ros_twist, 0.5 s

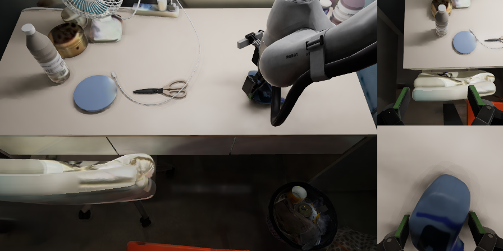R 582 -214 747, 0 0 -100, 53 -85 0, 90. L 353 452 1144, 50 2 -86, 1 -100 -1, 90. Camera 92 2 1445, 46 2 -89, 1 -100 -1

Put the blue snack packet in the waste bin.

right_twist: {linear: {x: 0.000, y: 0.000, z: 0.000}, angular: {x: 0.00, y: 0.00, z: 0.00}}
right_gripper: {position: 0.091}
left_twist: {linear: {x: 0.000, y: 0.000, z: 0.000}, angular: {x: 0.00, y: 0.00, z: 0.00}}
left_gripper: {position: 0.090}
